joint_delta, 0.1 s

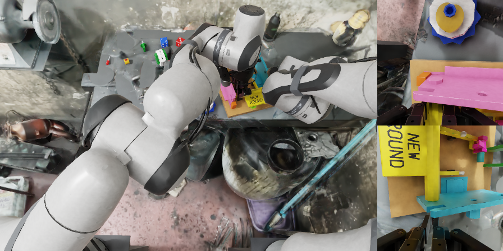R joints -24 26 22 -135 18 184 -131, 606 -338 64, 43 10 -90, 86 25 44, 10. L joints -44 61 12 -58 -21 110 -137, 569 -186 54, -18 -6 -98, 94 28 -19, 21. Camera 72 -2 922, 39 0 -92, 2 -100 1

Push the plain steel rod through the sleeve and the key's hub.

R370539628461483606469490 L500497499498499497500479
